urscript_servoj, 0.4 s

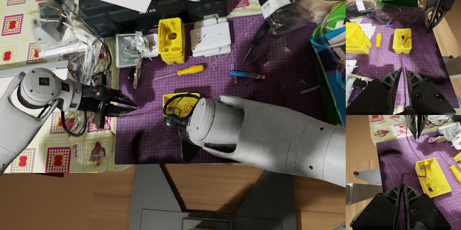R joints -15 -37 -18 -118 57 39 9, 316 -22 67, 11 48 -87, 98 -21 1, 2. L joints 68 -41 -55 -94 -8 21 -65, 390 118 66, 7 -64 -76, -99 -11 0, 14. Camera 152 -203 860, 25 24 -94, 7 -97 -23
servoj([-0.2596, -0.6498, -0.3141, -2.0643, 0.9968, 0.6862, 0.1524]) # right
rq_move(249) # right
servoj([1.1930, -0.7147, -0.9521, -1.6463, -0.1460, 0.3725, -1.1384]) # left
rq_move(212) # left

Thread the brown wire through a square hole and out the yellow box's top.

servoj([-0.2650, -0.6555, -0.3049, -2.0695, 1.0070, 0.6885, 0.1440]) # right
rq_move(255) # right
rq_move(211) # left
